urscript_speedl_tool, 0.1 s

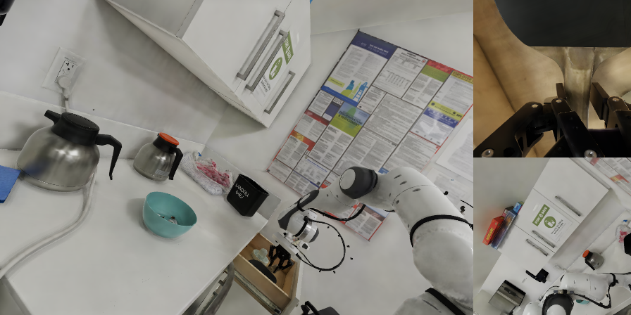R 529 500 1049, 2 100 -4, -74 4 67, 32. Camera 384, 8 12 99, 84 -53 0

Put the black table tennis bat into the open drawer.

speedl(in_tool([0.001, 0.002, 0.029, 0.00, -0.03, -0.03]), a=5)
rq_move(255)
